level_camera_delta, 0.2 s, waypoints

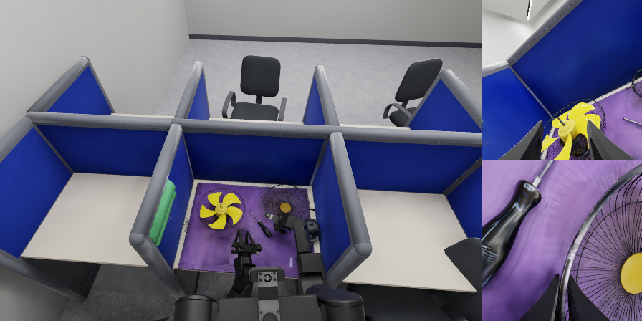R 194 1270 633, -22 88 42, 41 -31 86, 8. L 9 1074 489, -4 -15 99, 81 58 12, 43. Camera 1304, 0 76 65, 100 0 0

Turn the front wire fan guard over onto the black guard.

R498495502501500501492 L500500500500500500501
